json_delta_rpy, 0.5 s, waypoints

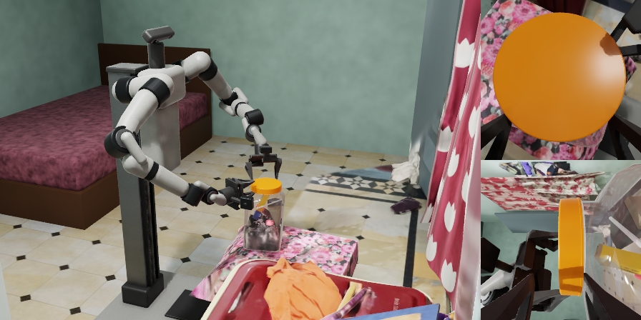R 389 -84 244, 53 85 3, 2 3 -100, 42. L 405 12 238, 27 -55 -79, -90 -45 0, 87. Camera 929 -1646 950, -33 88 -34, 94 35 0

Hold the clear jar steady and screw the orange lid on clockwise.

{"right": {"position": {"x": -2.2, "y": -6.0, "z": -17.5}, "rotation": {"roll": -2.6, "pitch": 1.2, "yaw": -1.1}, "grip": 0.54}, "left": {"position": {"x": 16.0, "y": 6.4, "z": -0.1}, "rotation": {"roll": -0.3, "pitch": 0.0, "yaw": -22.2}, "grip": 0.82}}
